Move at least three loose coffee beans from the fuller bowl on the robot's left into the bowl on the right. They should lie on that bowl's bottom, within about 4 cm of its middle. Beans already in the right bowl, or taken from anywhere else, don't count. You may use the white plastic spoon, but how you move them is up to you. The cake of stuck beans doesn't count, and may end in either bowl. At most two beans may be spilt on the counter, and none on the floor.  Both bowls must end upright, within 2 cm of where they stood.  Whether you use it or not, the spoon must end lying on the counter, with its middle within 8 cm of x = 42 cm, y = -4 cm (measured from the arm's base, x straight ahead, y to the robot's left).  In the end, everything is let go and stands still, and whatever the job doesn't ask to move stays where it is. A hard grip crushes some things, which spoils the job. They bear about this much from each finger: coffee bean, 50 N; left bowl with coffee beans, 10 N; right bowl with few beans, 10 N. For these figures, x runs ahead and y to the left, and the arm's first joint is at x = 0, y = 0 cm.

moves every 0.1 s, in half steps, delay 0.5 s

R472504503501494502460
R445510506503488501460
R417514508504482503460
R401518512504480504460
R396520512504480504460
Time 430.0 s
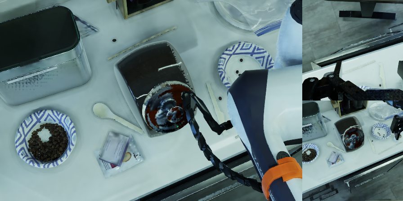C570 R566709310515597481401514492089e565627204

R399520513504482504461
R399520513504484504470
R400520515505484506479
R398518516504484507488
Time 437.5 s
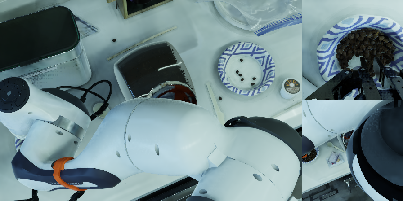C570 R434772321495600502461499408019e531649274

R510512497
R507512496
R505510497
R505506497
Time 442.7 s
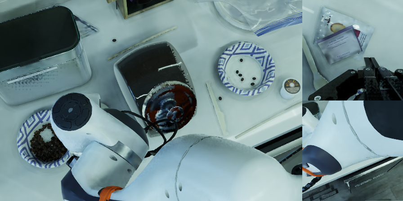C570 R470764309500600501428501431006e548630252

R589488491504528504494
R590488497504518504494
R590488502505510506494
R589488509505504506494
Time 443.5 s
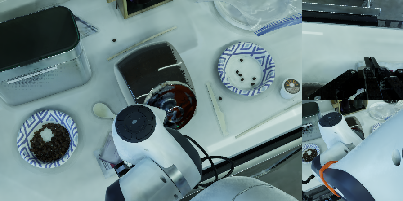C570 R499764303503600498411502455006e556625233

R580490547504498507494
R575492556504498507494
R572492562505498506494
R569494570505498506494
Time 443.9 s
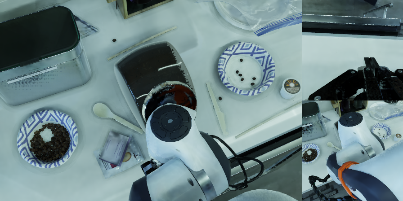C570 R514764304503600498410502456006e560624227

R568496578504496504494
R564496587504496503494
R559498596
R554502603
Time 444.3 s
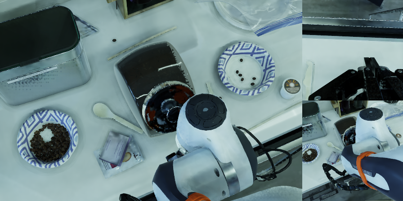C570 R527763309502600498410501457006e562624226

R551506606
R549508610
R548510613
R547510615
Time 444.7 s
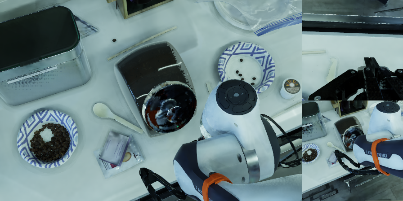C570 R539762317501600500410501457006e563624228

R545510616
R545510616
R543510617
R541510618
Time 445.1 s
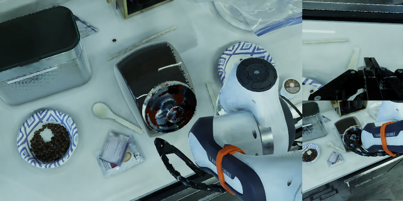C570 R547761329501600501410501457006e564624236

R541512618
R540518619
R538524620
R534536613
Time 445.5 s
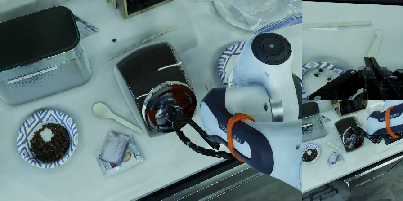C570 R553761342500600501410501457006e565626246

R528544600
R524546587
R518548567
R513546552
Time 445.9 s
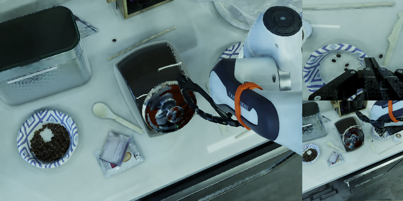C570 R559761355500600501410500457006e566630256

R509542540
R508536534
R507530532
R507528532
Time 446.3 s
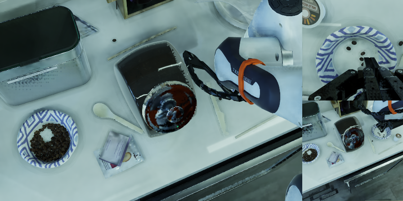C570 R562766365500600501410500457006e567634266

R506528530
R506530530
R506530530504496500494
R506526530504496500494
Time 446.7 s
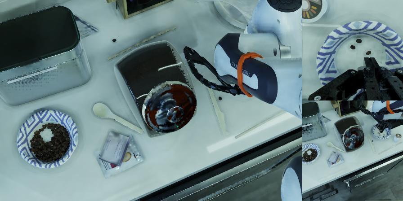C570 R563770367500600499410499457006e567636270

R506520530504496500494
R506516530
R505514529
R505512524
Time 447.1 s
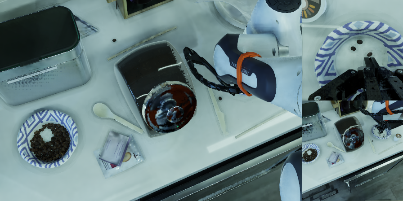C570 R563773367500600498410499457006e567638272

R504510516
R503506510
hold
hold
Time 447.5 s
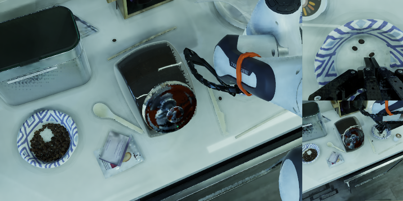C570 R563774368500600499410499456006e568639273

R498496496
R498496496
R497496495
R497496495
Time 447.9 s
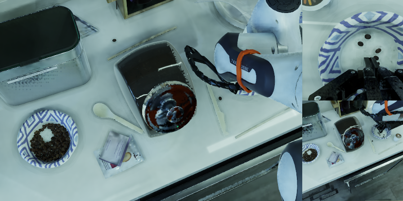C570 R564776371500600500410500455006e568640275

R497496495
R497496495
R497496495
R498496496
R500496496
R500496496
R500498496
R502498495
R502500495
R502500495
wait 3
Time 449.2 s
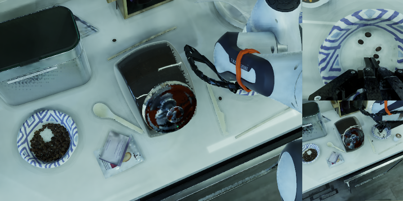C570 R564775371500600500411500455006e568640275

hold
hold
hold
R498500501500500500514
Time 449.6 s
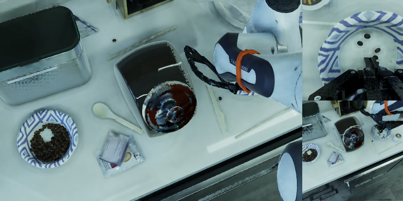C570 R564775370500600500411500455006e568640275

R498500501500500500510
R497480499500500500509
R497460499
R492440479
R485428461
R474436435
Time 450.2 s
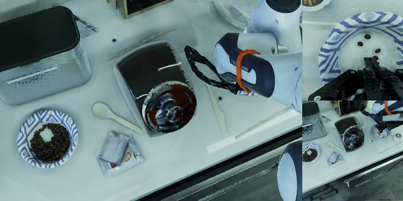C570 R564775370500600500411500455015e568639275

R467450416
R460468404
R457482396
R455490397
